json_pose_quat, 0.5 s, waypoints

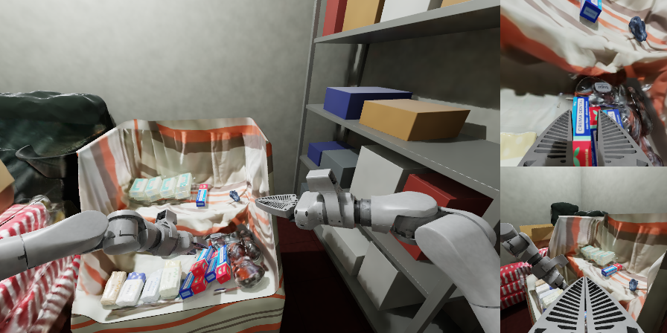R 493 2 218, 46 85 -26, 88 -48 0, 0. L 556 213 -39, 53 -32 -79, 10 -90 43, 44. Base. Camera 37 27 566, 89 0 -46, 0 -100 0
{"right": {"position": [0.493, 0.002, 0.218], "rotation": [0.311, -0.682, -0.407, -0.523], "gripper": 0.000}, "left": {"position": [0.556, 0.213, -0.039], "rotation": [0.198, 0.939, 0.110, 0.258], "gripper": 0.044}, "base": [0.000, 0.000, 0.000]}

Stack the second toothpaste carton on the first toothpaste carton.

{"left": {"position": [0.549, 0.216, -0.043], "rotation": [0.200, 0.938, 0.114, 0.258], "gripper": 0.045}}
